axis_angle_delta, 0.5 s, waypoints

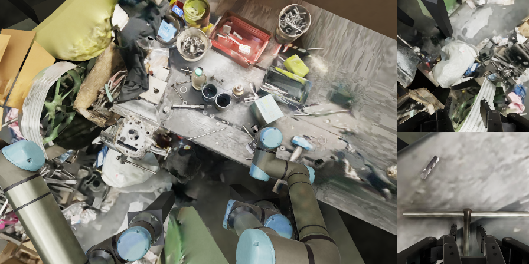R 367 -297 23, 7 -11 -99, 86 51 0, 32. L 377 567 387, 0 0 -100, -25 97 0, 44. Camera 308 -1 1229, 9 -1 -100, -10 -100 0

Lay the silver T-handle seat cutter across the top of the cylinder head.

right position: -0.1 0.0 -0.5; rotation: 0.30 0.95 0.03 0.4; gripper: 0.0
left position: 0.0 0.0 0.0; gripper: 4.4
